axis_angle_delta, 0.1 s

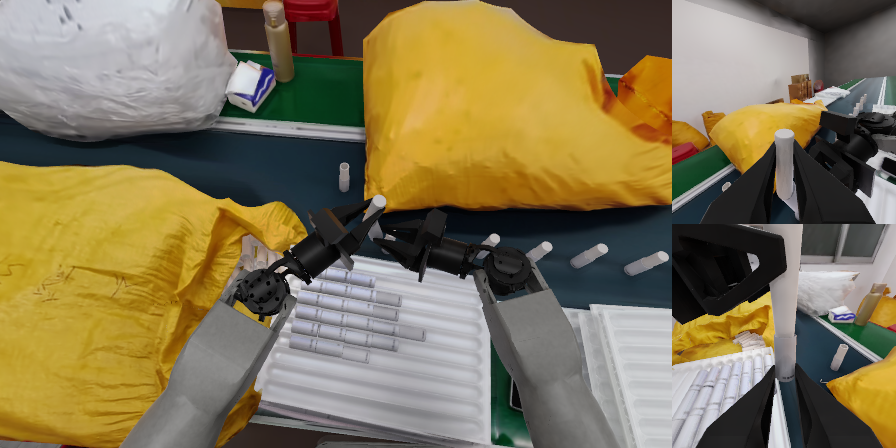R 576 83 173, 37 91 -16, 92 -38 -1, 23. L 580 105 273, 62 -78 10, -77 -63 -13, 19. Camera 315 157 767, 43 2 -90, 1 -100 -1

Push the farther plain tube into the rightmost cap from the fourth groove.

right position: -0.2 0.3 0.2; rotation: 0.62 -0.15 0.77 0.7; gripper: 0.0
left position: -0.1 0.3 -0.8; rotation: -0.90 0.43 -0.04 9.7; gripper: 0.0
